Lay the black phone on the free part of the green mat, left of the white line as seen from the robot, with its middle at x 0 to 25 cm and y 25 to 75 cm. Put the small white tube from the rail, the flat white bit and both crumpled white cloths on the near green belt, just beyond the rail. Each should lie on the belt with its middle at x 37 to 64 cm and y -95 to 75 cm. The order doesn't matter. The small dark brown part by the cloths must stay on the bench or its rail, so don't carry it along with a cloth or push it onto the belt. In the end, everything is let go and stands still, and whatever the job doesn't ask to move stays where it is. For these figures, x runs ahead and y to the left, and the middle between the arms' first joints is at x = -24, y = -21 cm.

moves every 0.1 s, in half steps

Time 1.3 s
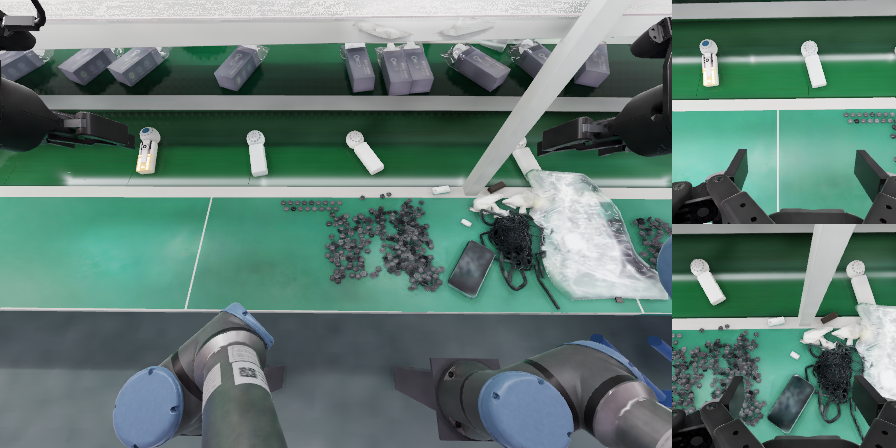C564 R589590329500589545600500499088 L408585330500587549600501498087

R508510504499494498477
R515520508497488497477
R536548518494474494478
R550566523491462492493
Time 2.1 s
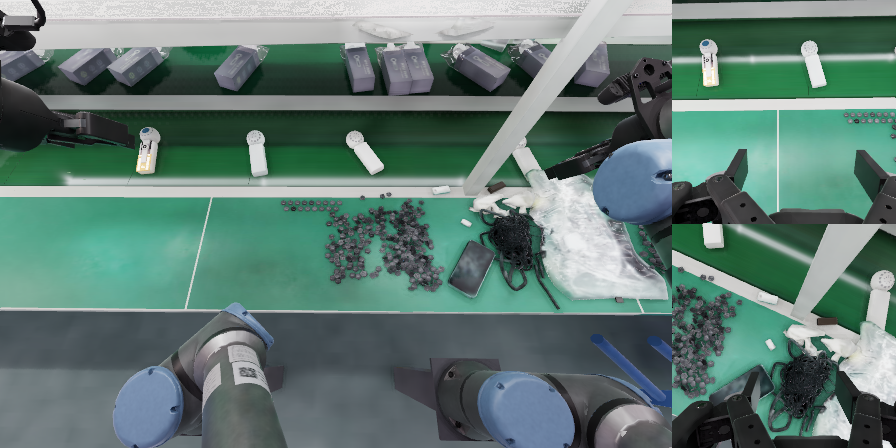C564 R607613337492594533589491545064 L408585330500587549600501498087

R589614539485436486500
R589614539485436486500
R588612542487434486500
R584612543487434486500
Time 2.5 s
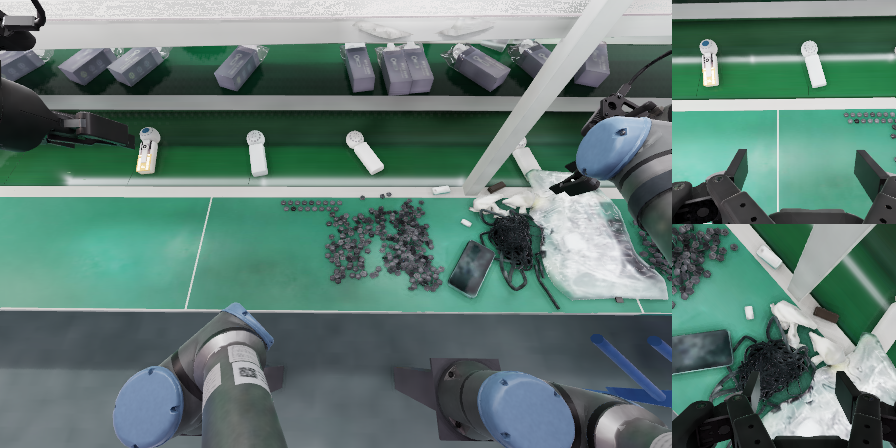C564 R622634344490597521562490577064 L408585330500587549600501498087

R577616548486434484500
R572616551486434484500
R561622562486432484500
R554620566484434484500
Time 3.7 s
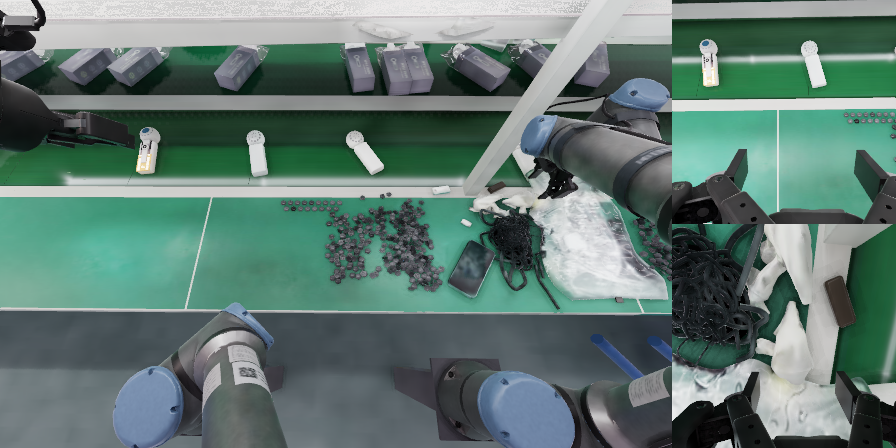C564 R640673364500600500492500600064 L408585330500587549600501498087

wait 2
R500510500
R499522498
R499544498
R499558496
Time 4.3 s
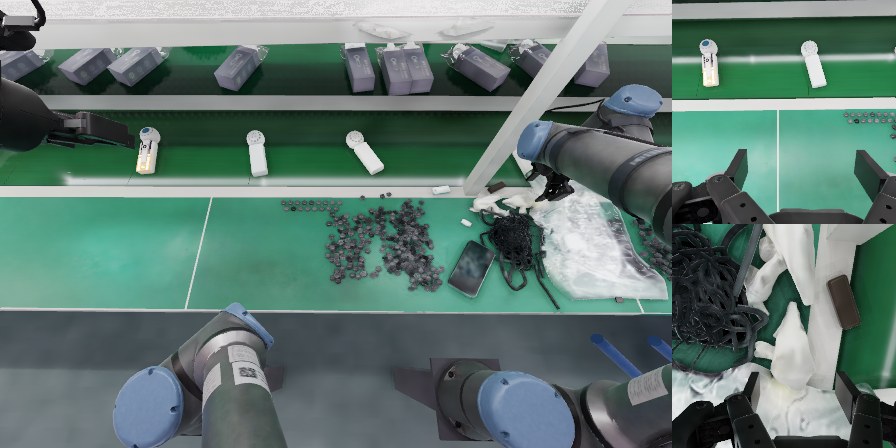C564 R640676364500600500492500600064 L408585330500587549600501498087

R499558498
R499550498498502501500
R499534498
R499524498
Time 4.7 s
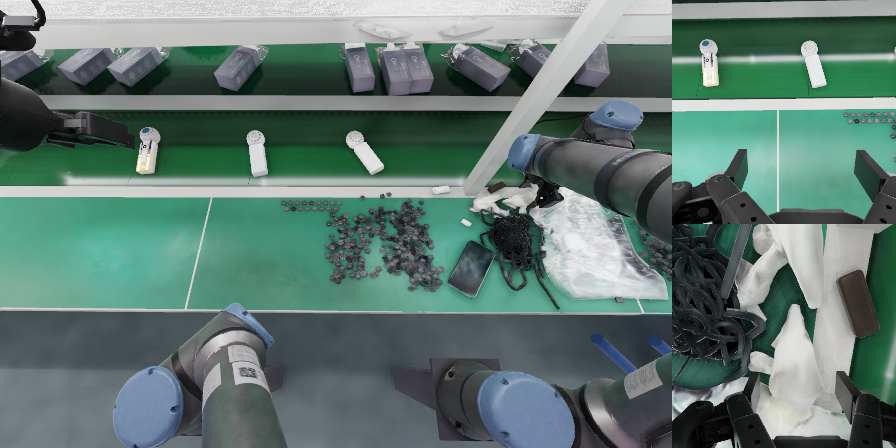C564 R640685364500600500492500600064 L408585330500587549600501498087

R499512498500500500460
R500508500500500500460
R500504500500500500460
R500504500500500500460
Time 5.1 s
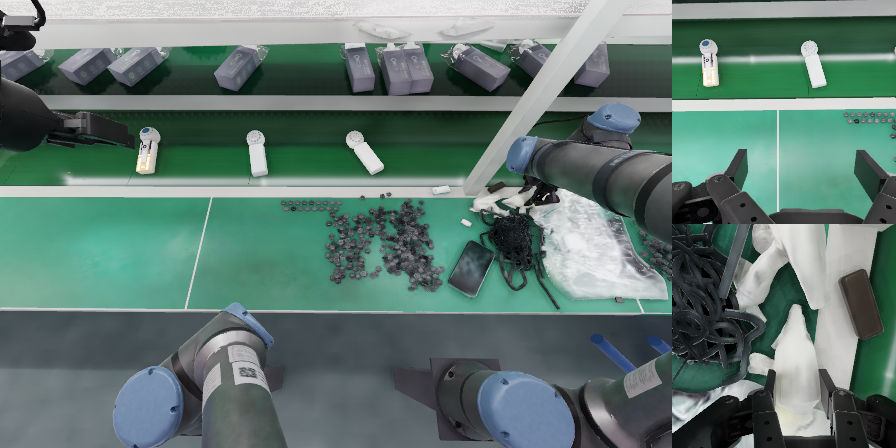C564 R640686364500600500492500600037 L408585330500587549600501498087

R500502500500500500464
R500502500500500500464
R500502500500500500464
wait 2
R501486497
R501472496
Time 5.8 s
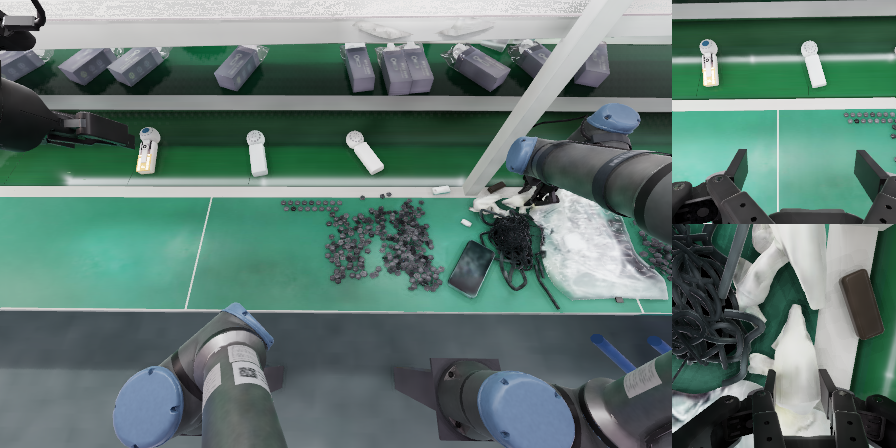C564 R639686363500600500492500600037 L408585330500587549600501498087

R497440491
R494416489
R470422468
R450444452
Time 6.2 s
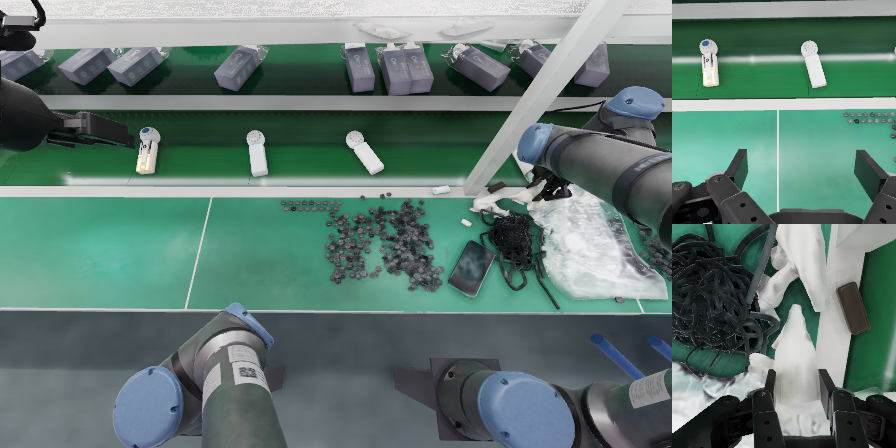C564 R637674359500600500492500600037 L408585330500587549600501498087

R415474425
R398484416
R373494425500502500490
R363494445
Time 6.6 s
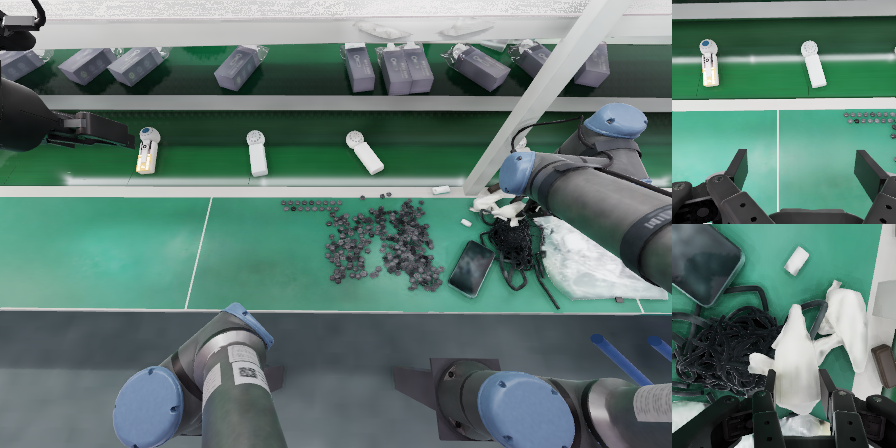C564 R617672346500600499493501600037 L408585330500587549600501498087

R352498474
R349498490
R353500520502502499490
R359500537
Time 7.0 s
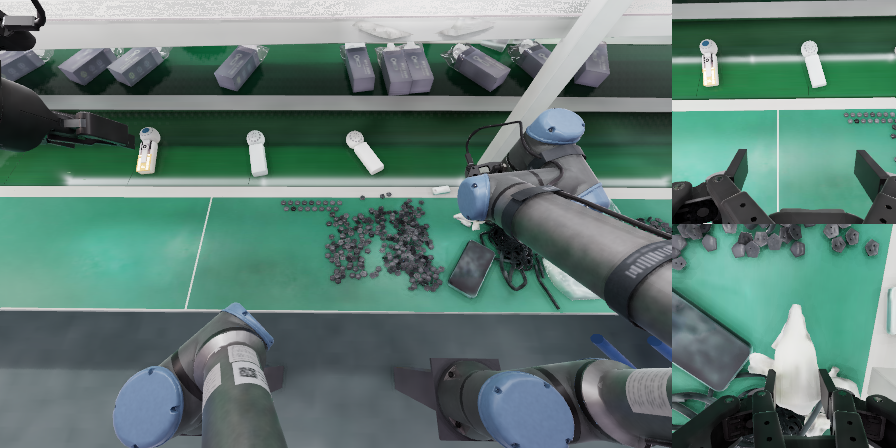C564 R594672344500600499493501600037 L408585330500587549600501498087

R388502580
R410502609500502500490
R450502639
R469502646
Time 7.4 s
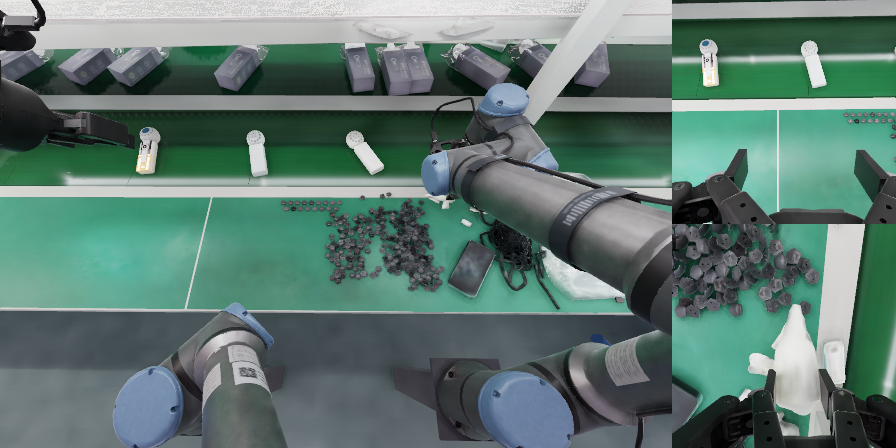C564 R576672364501600499495501600037 L408585330500587549600501498087

R489502654
R491502653500502500490
R491502653
R489502654
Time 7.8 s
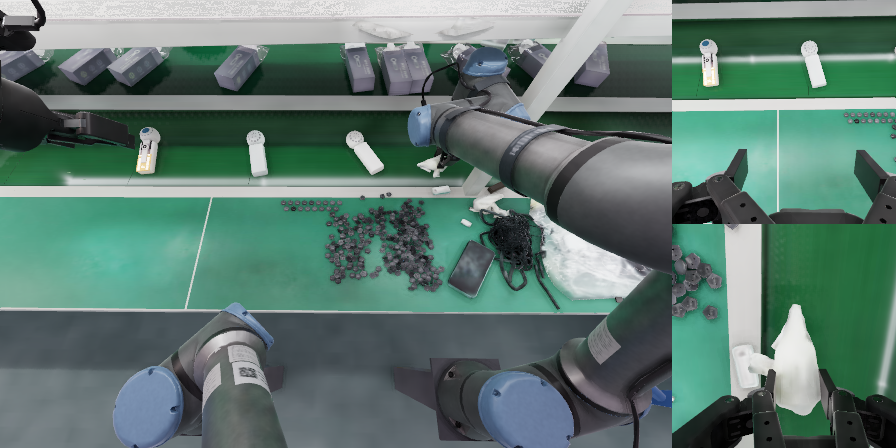C564 R574673392501600499496501600037 L408585330500587549600501498087

R491502653
R491502653501502502490
R493504640
R491504630
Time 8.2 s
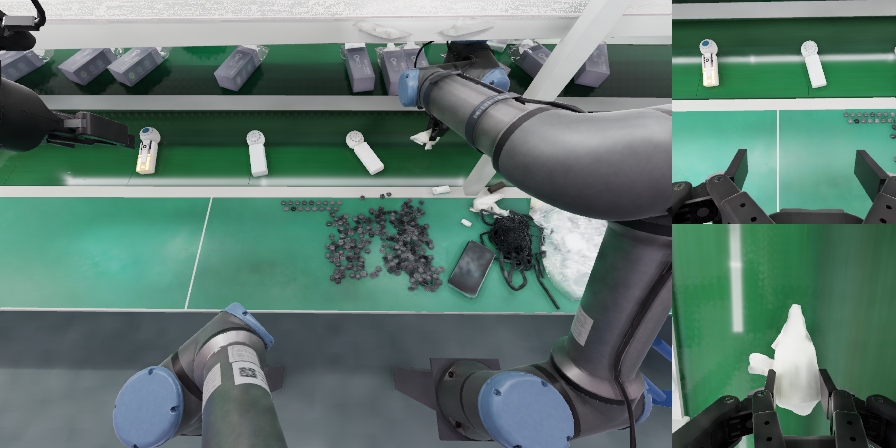C564 R572673418500600500497500600037 L408585330500587549600501498087

R495524590
R495544561
R499560522
R500556513
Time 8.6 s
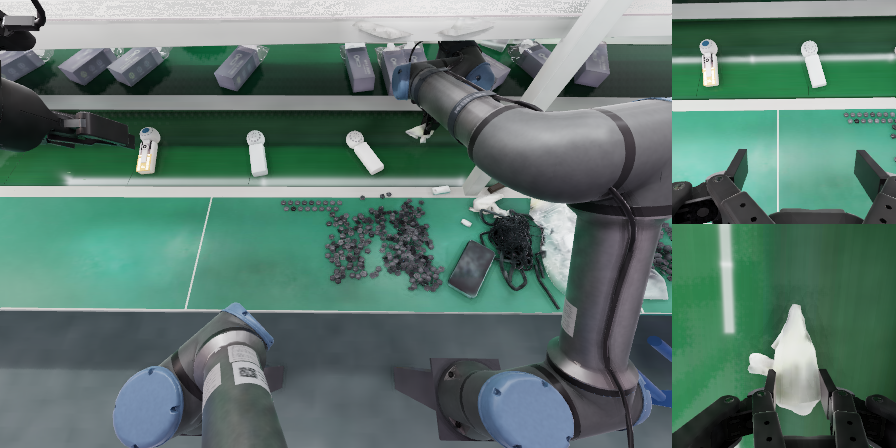C564 R571680428500600499497501600037 L408585330500587549600501498087

R501544502
R502534499
R502516499500502500526
R500508500500502500526
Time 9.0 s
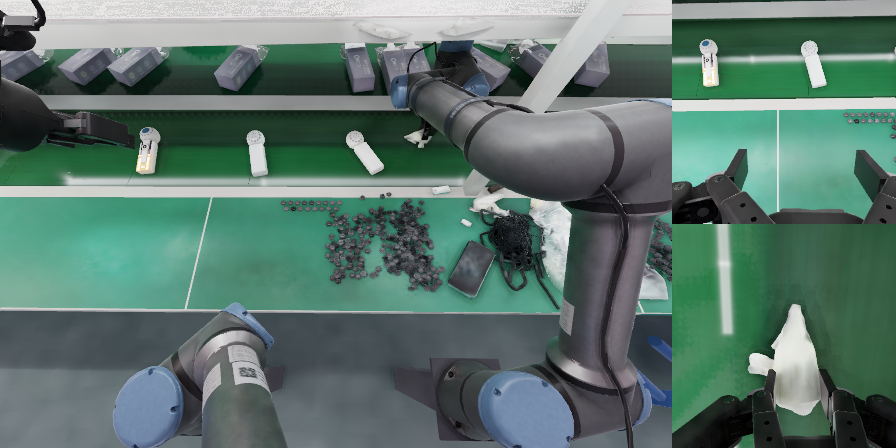C564 R572686429500600500497500600040 L408585330500587549600501498087

R500502500500500500526
R500502500500500500518
R500502500500500500506
hold
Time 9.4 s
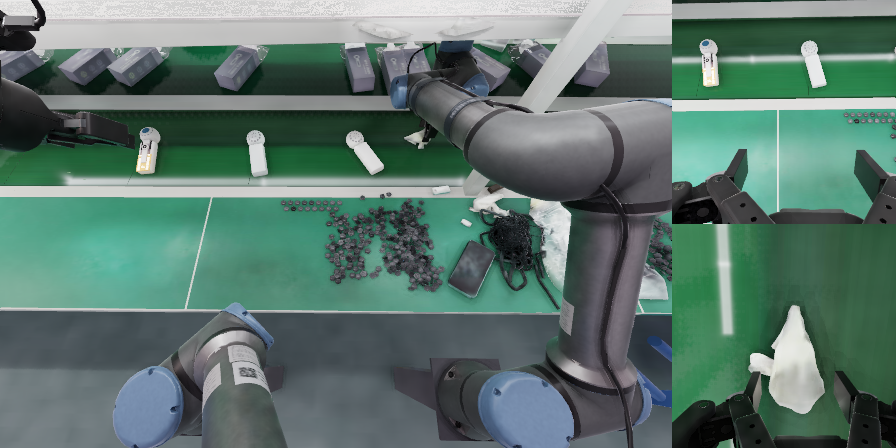C564 R572686429500600500497500600062 L408585330500587549600501498087

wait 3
R500486500
R500470500
R501440491
R501416483
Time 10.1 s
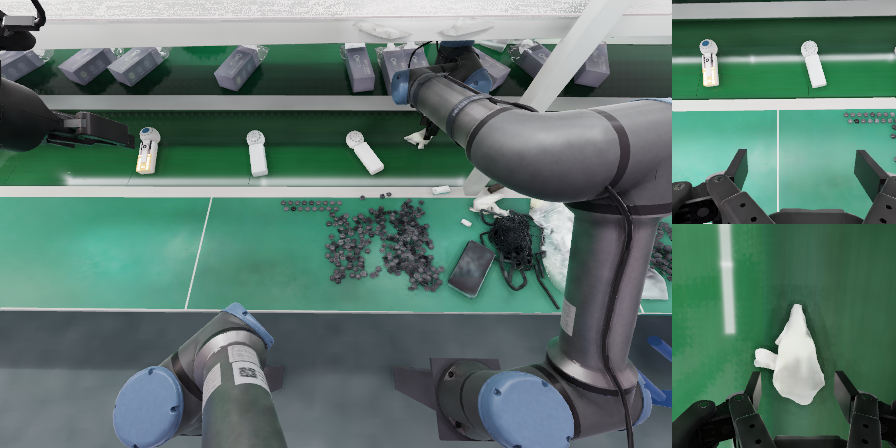C564 R572681428500600499498501600062 L408585330500587549600501498087

R500428443502500499478
R498456408502500499478
R497478368502500499480
R497484355500500500495
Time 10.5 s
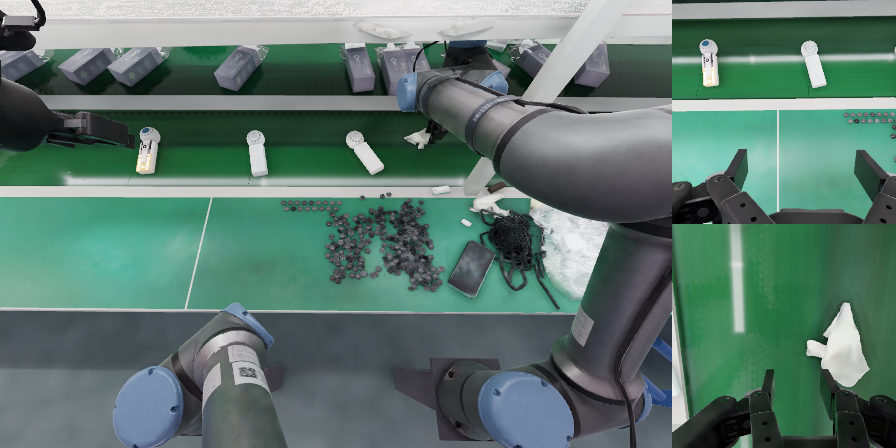C564 R572674410500600499497501600040 L408585330500587549600501498087

R498488344
R497488347
R496488345
R495488343
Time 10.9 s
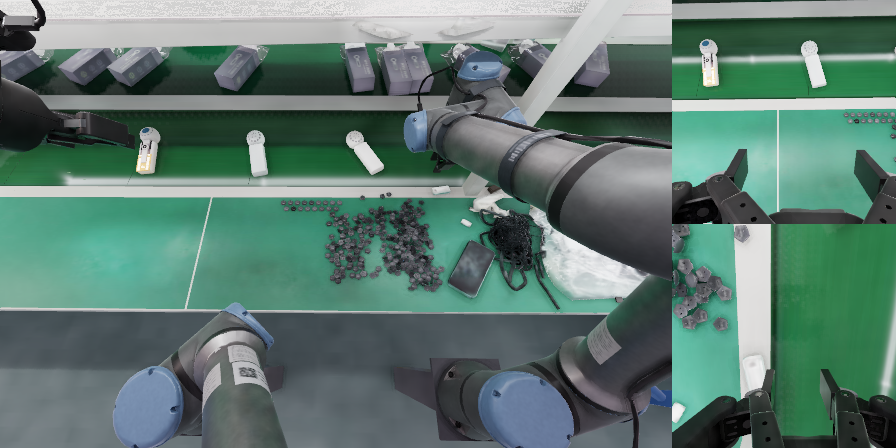C564 R571673382501600499497501600040 L408585330500587549600501498087

R504490342
R511490344
R545490360
R573492372
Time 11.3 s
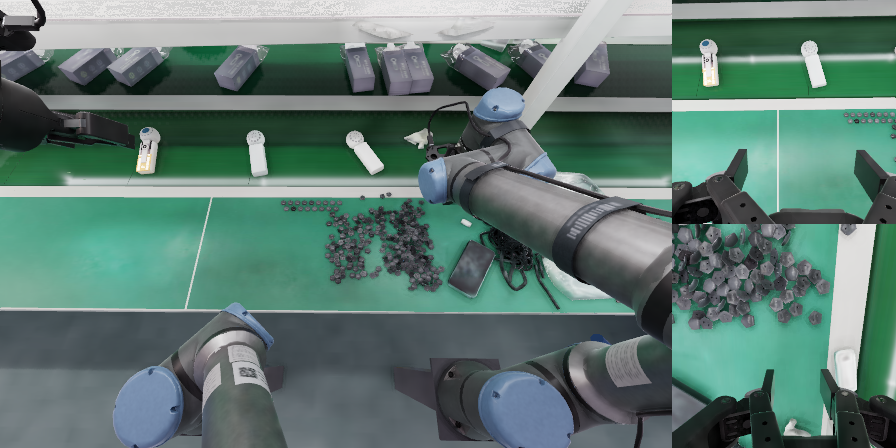C564 R576672355501600499497501600040 L408585330500587549600501498087

R614492406505496509500
R630494428508492516500
R648494469515484531500
R650496487517480537500
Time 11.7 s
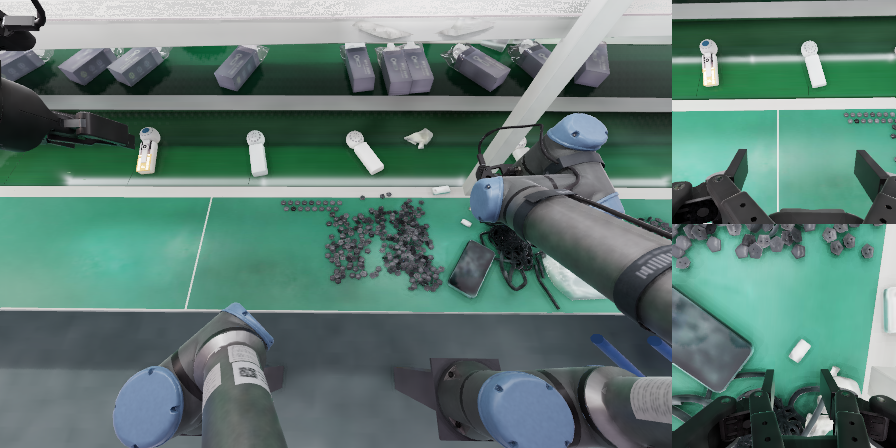C564 R599672343488599504491495599040 L408585330500587549600501498087

R646498531520476546500
R634498560518476547500
R600498591517478545500
R574498600515480537500
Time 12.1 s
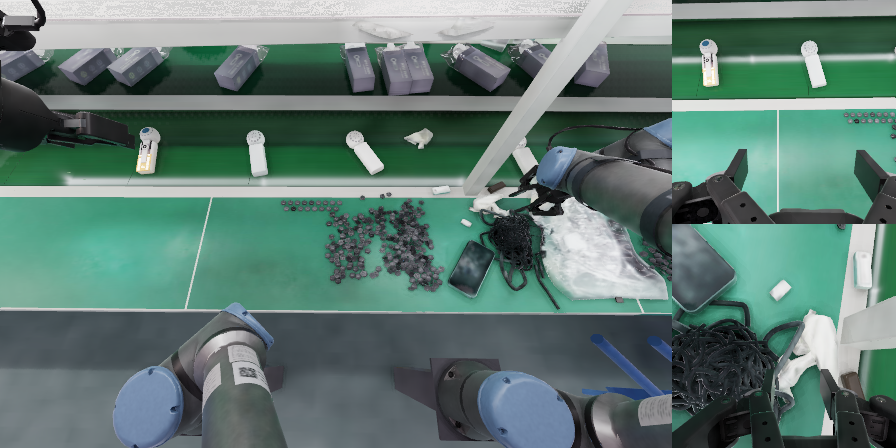C564 R621671354460591511480480596040 L408585330500587549600501498087

R538500582511486526500
R526500559508492516500
R508498525503498508500
R504496513
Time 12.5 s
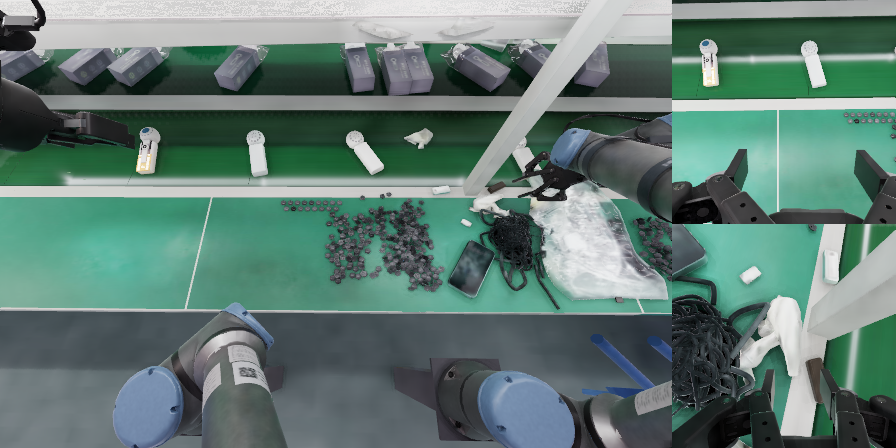C564 R625672363451586512478474594040 L408585330500587549600501498087

hold
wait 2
R495510504
R489522504
R479546505
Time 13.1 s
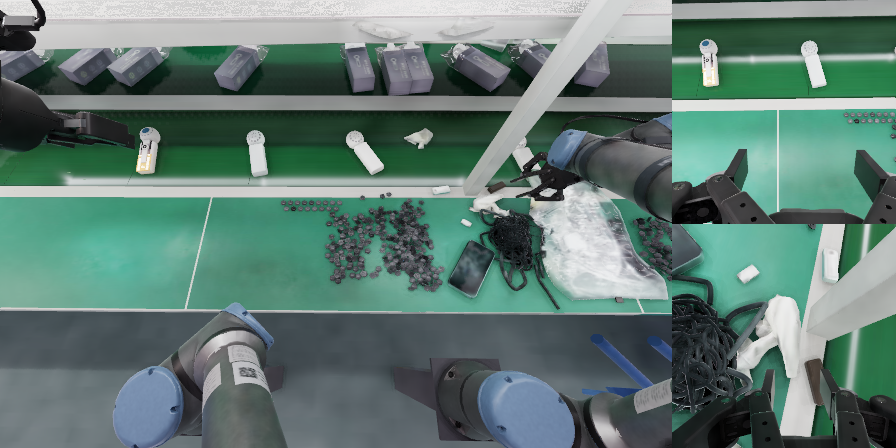C564 R624674364451586512478474594040 L408585330500587549600501498087

R470560506
R470560506
R474548505
R482530502
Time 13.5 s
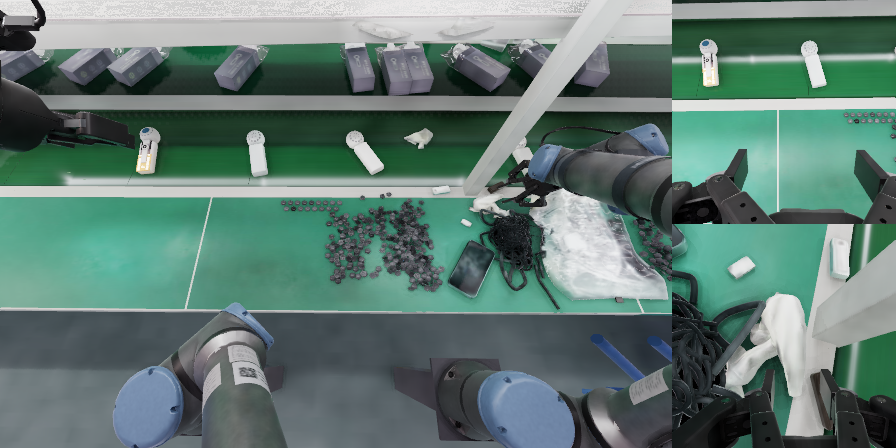C564 R620683365451586512478474594040 L408585330500587549600501498087

R486522503
R494510500500498500460
R496508499500498500460
R497502499500498500462
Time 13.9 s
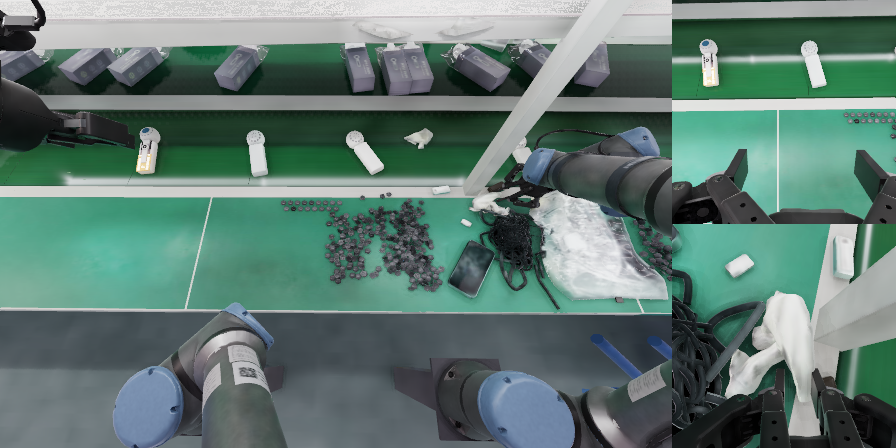C564 R619685366451586512477474594018 L408585330500587549600501498087

R497502499500500500478
R499502498500500500487
R499502498500500500487
R500500500500500500487
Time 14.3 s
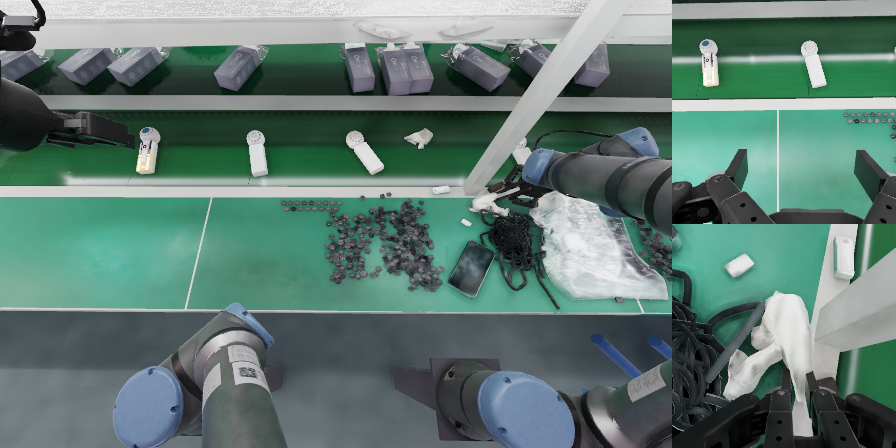C564 R618685365451586512477474594013 L408585330500587549600501498087

hold
R494498508
R489494518
R491474518
R498454511
R500434494500506500490
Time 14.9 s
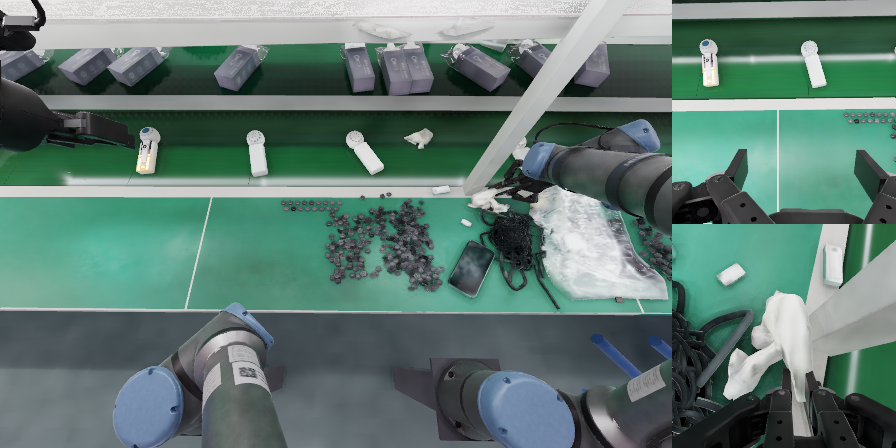C564 R617682367451586511477475594013 L408585330500587549600501498087

R501426485502510499490
R493444460500532500490
R488464445500550500490
R477482421500574500490
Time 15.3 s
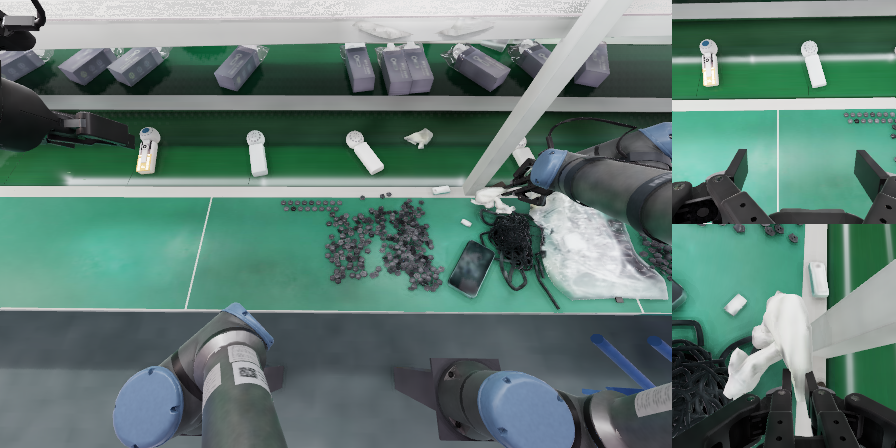C564 R616672360454586522499475597012 L408585330500587549600501498087

R475484409502584499490
R459488410502592499490
R449488424502592499490
R429494446500592500490
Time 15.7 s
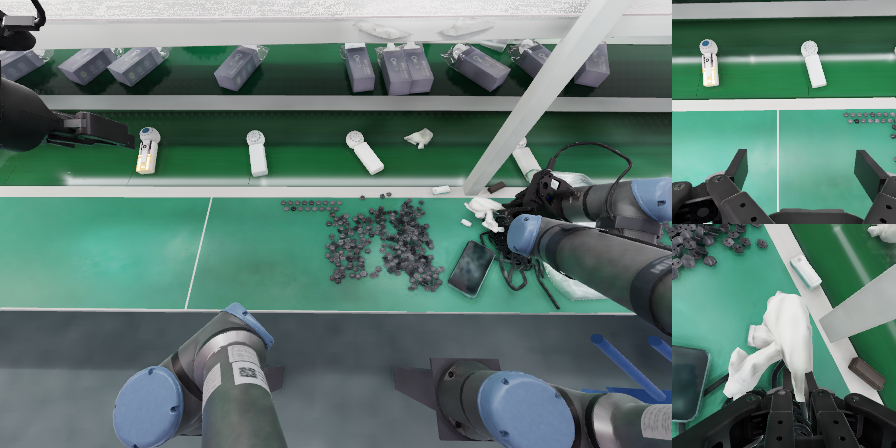C564 R608670345474586543550474583012 L408585330500587549600501498087

R419496460500592500490
R404500478502592499490
R402500485502588499490
R430498494502558499490
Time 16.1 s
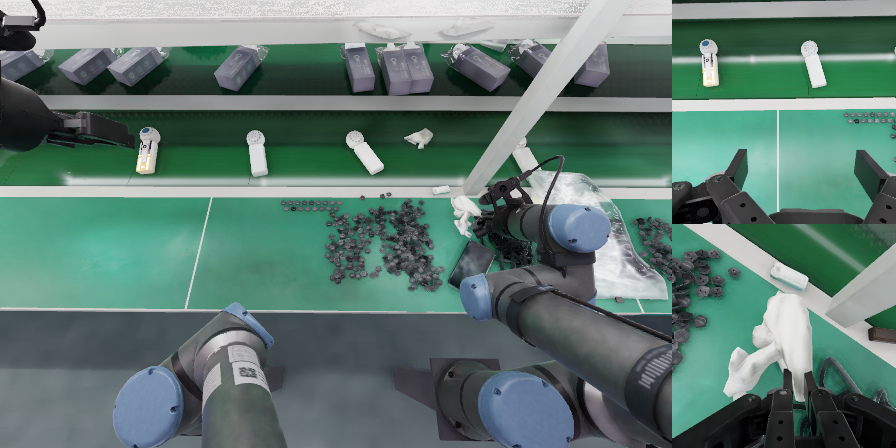C564 R592671340500586550586474544011 L408585330500587549600501498087

R437498502503560501490
R437502509500568500490
R430502517503576501490
R447498524502562499490
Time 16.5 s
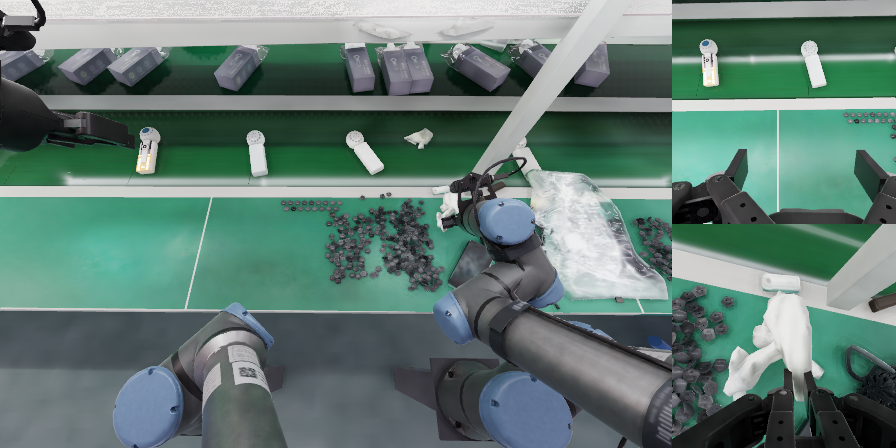C564 R581671342520586546596474507010 L408585330500587549600501498087

R457500548502536499490
R454502569500518500490
R467504608
R479504632
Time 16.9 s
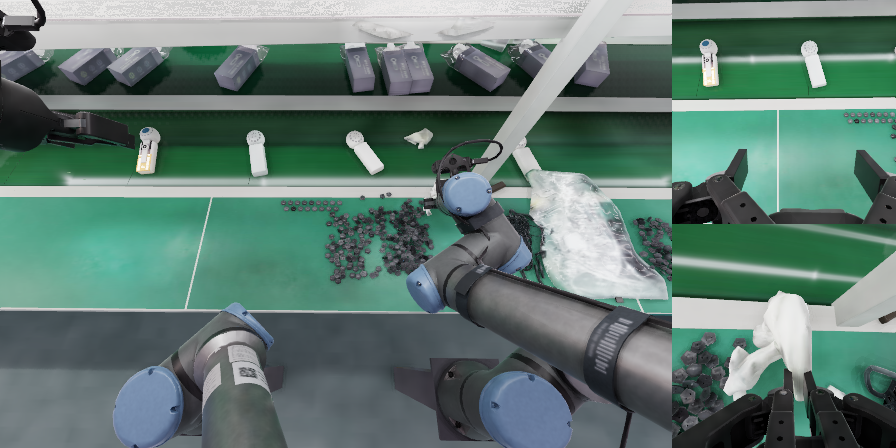C564 R574672355526586544596474495010 L408585330500587549600501498087

R494506652
R494506652
R498504644
R498504632
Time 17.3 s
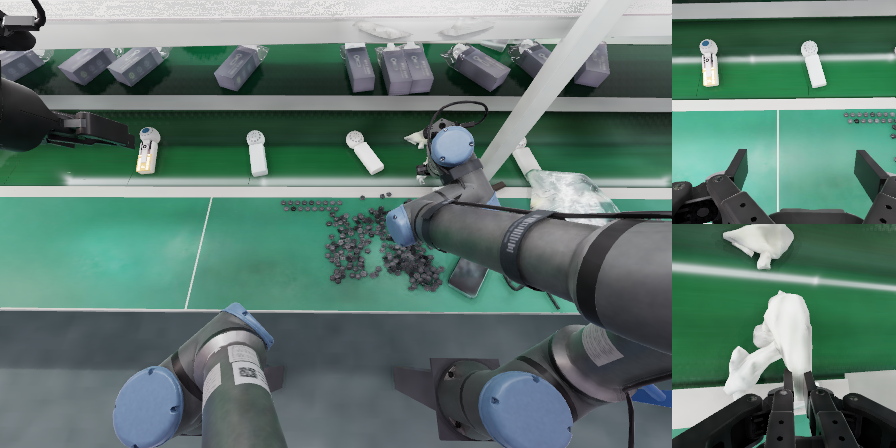C564 R573673382526586544596474495010 L408585330500587549600501498087

R500522593
R500540563
R500554525
R500554513
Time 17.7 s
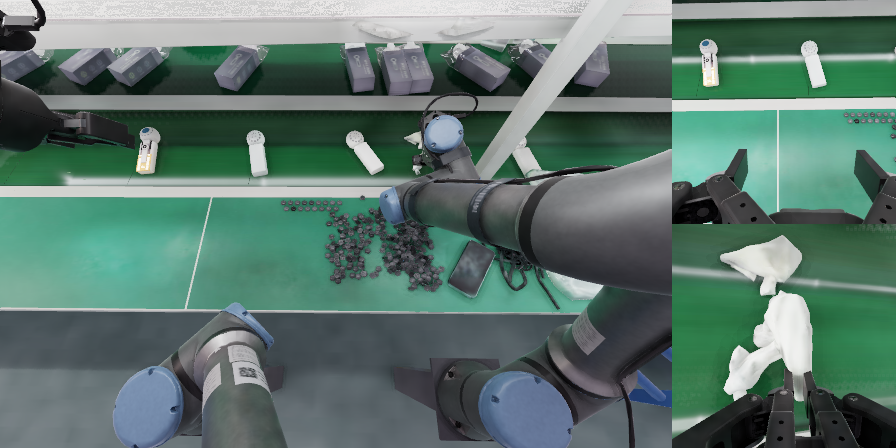C564 R573680392526586544596474495010 L408585330500587549600501498087

R499542503
R500532500
R500514500500500500529
R500508500500500500529
